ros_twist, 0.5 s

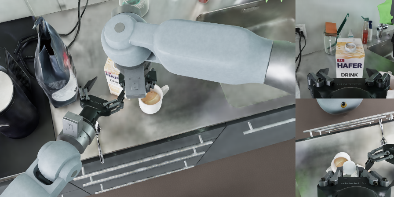R 496 -42 219, 6 -6 -100, 27 96 -5, 31. L 580 25 159, 72 -60 -35, -65 -76 0, 91. Camera 167 52 1002, 36 -13 -93, -33 -94 0

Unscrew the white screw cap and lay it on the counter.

right_twist: {linear: {x: -0.060, y: 0.006, z: -0.113}, angular: {x: 0.10, y: 0.07, z: -0.32}}
right_gripper: {position: 0.020}
left_twist: {linear: {x: -0.058, y: 0.121, z: 0.023}, angular: {x: 0.00, y: 0.00, z: 0.00}}
left_gripper: {position: 0.092}
